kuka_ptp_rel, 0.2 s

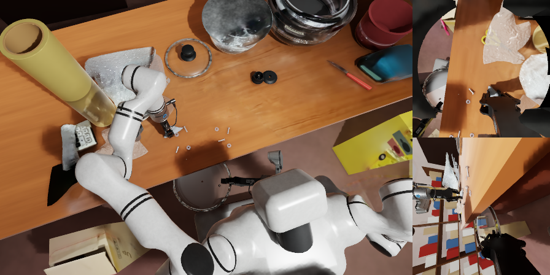R joints -28 113 -134 -106 -104 -40 186, 176 72 -75, 31 87 -38, -13 -36 -92, 8. L joints -67 -76 113 63 101 103 -318, 390 223 16, -3 -3 -100, 97 25 -3, 30. Camera 94 164 801, 29 -8 -95, -26 -97 0

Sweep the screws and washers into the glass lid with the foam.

R: GRIP(0.0)
L: PTP_REL {A1 3.87, A2 1.23, A3 -1.18, A4 11.78, A5 -1.60, A6 1.46, A7 -7.88}
L: GRIP(19.0)
